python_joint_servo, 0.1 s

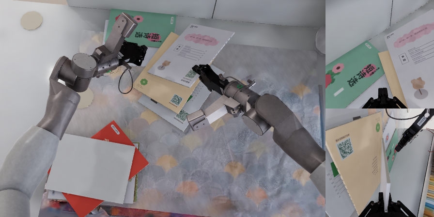R joints 60 37 -83 -77 -28 -5 13, 599 -34 95, 62 62 -48, 30 37 88, 5. L joints -45 25 41 -58 -27 28 -28, 670 129 64, 62 -54 -57, -65 -76 1, 0. Camera 163 19 962, 33 3 -94, 10 -99 0
right.servo_j([1.043, 0.653, -1.442, -1.346, -0.485, -0.092, 0.218])
right.gripper.move(0.005)
left.servo_j([-0.788, 0.429, 0.717, -1.014, -0.479, 0.497, -0.482])
left.gripper.move(0.000)

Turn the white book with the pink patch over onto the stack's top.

right.servo_j([1.073, 0.683, -1.386, -1.426, -0.338, -0.083, 0.339])
right.gripper.move(0.000)
left.servo_j([-0.668, 0.623, 0.640, -1.248, -0.541, 0.546, -0.494])
